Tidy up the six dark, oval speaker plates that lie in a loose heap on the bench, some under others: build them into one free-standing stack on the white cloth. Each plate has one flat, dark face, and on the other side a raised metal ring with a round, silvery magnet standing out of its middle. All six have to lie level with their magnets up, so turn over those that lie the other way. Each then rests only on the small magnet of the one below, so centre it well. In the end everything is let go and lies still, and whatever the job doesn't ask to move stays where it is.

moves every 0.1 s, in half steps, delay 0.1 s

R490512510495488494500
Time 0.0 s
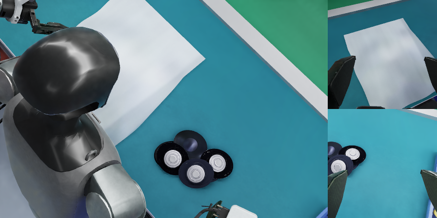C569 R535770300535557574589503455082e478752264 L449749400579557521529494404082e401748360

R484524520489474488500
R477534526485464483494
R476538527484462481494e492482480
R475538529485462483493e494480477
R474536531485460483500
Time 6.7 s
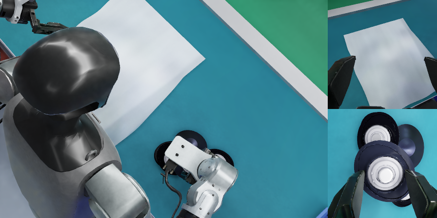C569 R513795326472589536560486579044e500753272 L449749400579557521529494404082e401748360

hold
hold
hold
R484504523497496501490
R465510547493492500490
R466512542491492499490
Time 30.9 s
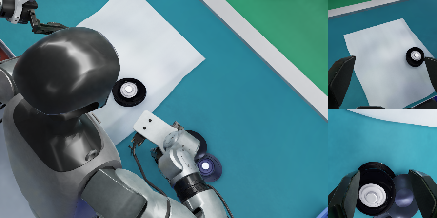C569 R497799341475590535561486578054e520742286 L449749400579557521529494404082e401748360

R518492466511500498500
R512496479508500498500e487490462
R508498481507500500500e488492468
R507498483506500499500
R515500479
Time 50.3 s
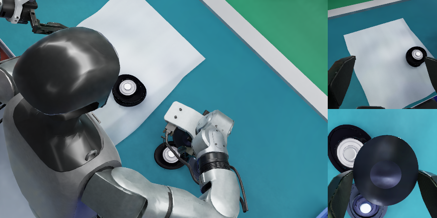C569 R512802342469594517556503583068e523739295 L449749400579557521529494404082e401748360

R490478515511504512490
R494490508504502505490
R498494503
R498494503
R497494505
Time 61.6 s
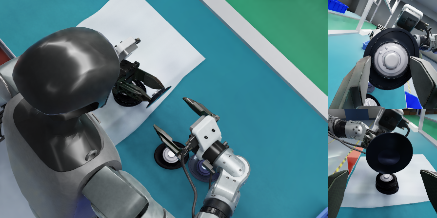C569 R498766349429502570570506571081e514747279 L498763359581481444443453433044e420761361

R505532486479498478500 L498520513522498520490
R505532486480496476500 L499522516523498523490
R505534486480496476500 L499522516525496524490
R505534486480498476500 L500520517524496521490
R506534485480498476493 L500518517524496521490
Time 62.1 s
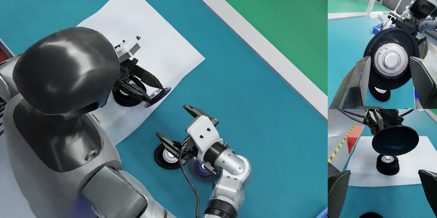C569 R499772346429521567569504572077e516744277 L498767360583502444451455426044e417759365

R506534485480498476493 L499522519524496521490
R506532487480498476500 L500520517524498521490
R507532486480498476500 L499520519524496521490
R507534486480498476500 L500520517526498523490
R509534484479498478500 L499522516524498521490
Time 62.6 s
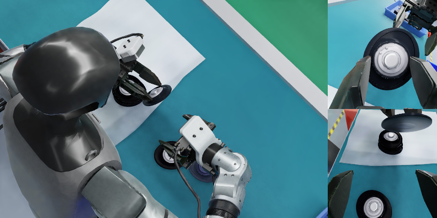C569 R501780343433544560568502573070e518740276 L498772363581527447459462417044e417756370

R509534484480498476494 L499522516524498521490
R510534482478498475494 L497524518525496524490
R509532484480498476500 L497522518524496521490
R509534484478498475500 L496522519526496523490
R510534482478500475500 L496522519526496523490
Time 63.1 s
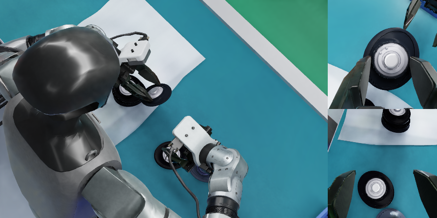C569 R502786340440561552566502575065e519738276 L498776364576546453464469412044e419754374

R511534481478500475500 L498520520525498524490
R509522487487500484500 L497514515516498516490
R508520488489500485493 L497514515514496515490e517504504
R509522487487500484493 L497514515515496513490e516506501
R509524487485500483500 L499516519519496515490
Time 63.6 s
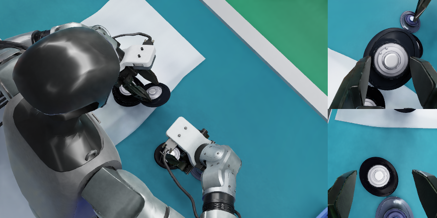C569 R503792337449575542565502576060e520737277 L497781366567563461468476408044e423753377

R511522488485500483500 L498514520519496515490
R508518491490500486500 L500510517515496510490
R506516492492498487500 L500508514513496509490
R506516492491500489500 L501508516512496508490
R506514492491500489500 L501508516513498509490
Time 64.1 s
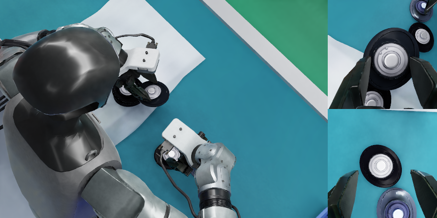C569 R504796335456583535564501577058e521737278 L496784367561572468471483406044e426754378

R506514492491500489500 L501508516512498508490
R507512493492500490500 L503506514512496508490
R506512495492500490500 L503504514510496507490
R506510495494500491500 L503504514510496507490
R503510495494500491500 L501504516509496504490
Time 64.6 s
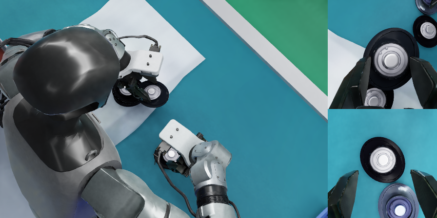C569 R505799333461587530564502577058e521737279 L496786368556578472471486405044e430754379

R505508496496500492500 L504502515508498503490e506490512
R504504498 L504502515509498504490e508490513
R504502498 L505502511508498506490
Re495506497 L503504509508496506490
R506502499 L502506511510496507490
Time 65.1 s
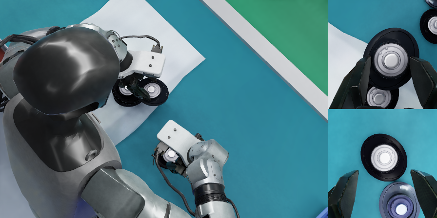C569 R505800332464589528563502577058e521737280 L496787369553582477472491404044e432753381

R507500500 L501506513510496507490
R504500501 L503504514510498507490e516492511
R503500499 L503504517510496507490e515490513
L502504511509498508490
L502504508505498506490
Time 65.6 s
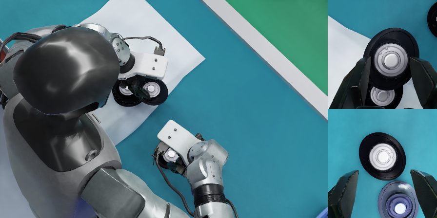C569 R506800333465589528564501577058e521738280 L496789370548586482473495404044e434752382

L502502508
L503500509
L505496511
L506496512
L506494512
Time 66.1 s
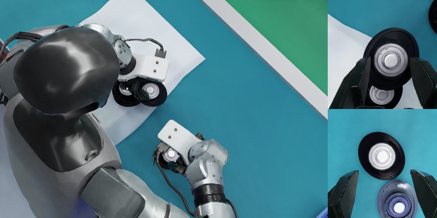C569 R506800333465589528564500577058e521738280 L495790370545587483472495404044e436752382

L506496509
L504496505
L502498504
L503498502
hold
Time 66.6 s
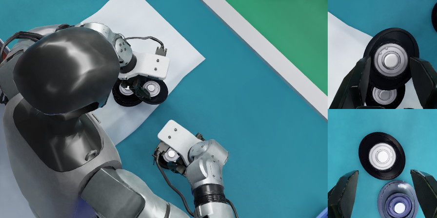C569 R506800333465589528564501577058e521738280 L496789371546587484473496404044e436752382

hold
hold
hold
L488502504
L477506508502500501490
L472506510
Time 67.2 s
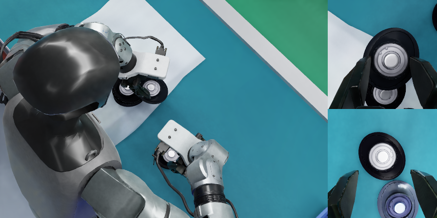C569 R506800333465589528564501577058e521738280 L495790372546588485474497403044e435752382

L477504506
L479502505501500498490
L481502506
L483502507e476476513
L484504506503500499490e478474514
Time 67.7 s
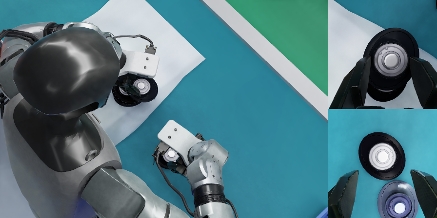C569 R506800333465589528564501577058e521738280 L490791374546588486475498403044e429750383

L484508499
L488510492
L484510499
L486508500
L486508503
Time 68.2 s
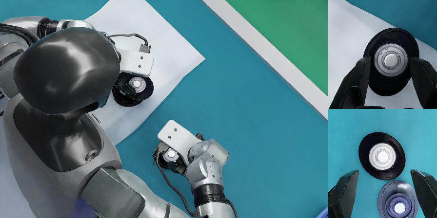C569 R506800333465589528564501577058e521738280 L487792375546588487475499403044e425746385

L489506502
L489506502
L490506500
L490506500
L490506500
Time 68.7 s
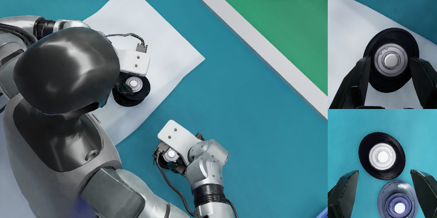C569 R506800333465589528564501577058e521738280 L485793375546588487475499403044e423745385

L487506501
L487506501
L487506501
L490506500
L492506502
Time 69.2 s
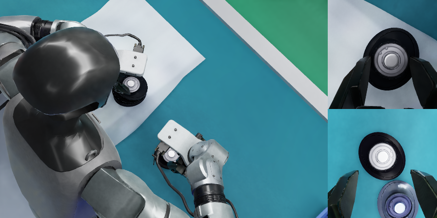C569 R506800333465589528564501577058e521738280 L484793376546588487475498403044e421744384

L489506502501502503490
L489506502
L489506502
L493506500
L493504500
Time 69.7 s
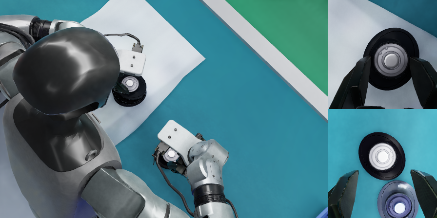C569 R506800333465589528564501577058e521738280 L483794376546588487474499403044e420744384

L493504500
L493504500
L494504498
L496502499
hold
hold
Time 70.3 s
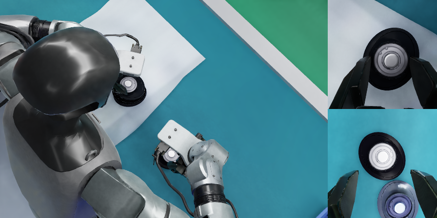C569 R506800333465589528564501577058e521738280 L482794376545588487474498403044e420744384

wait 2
R495510504497500498500
R490520508493500495500
R486528510491500492500
R492528504491500492500
R495530504491500492500
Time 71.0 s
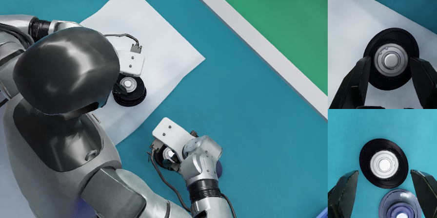C569 R503802334466591525563502577058e520741283 L482794376545588486474498403044e420743384

R498532503491500492500 L500502500
R498528503493500493500
R503524499495502494500
R506522499
R506514499
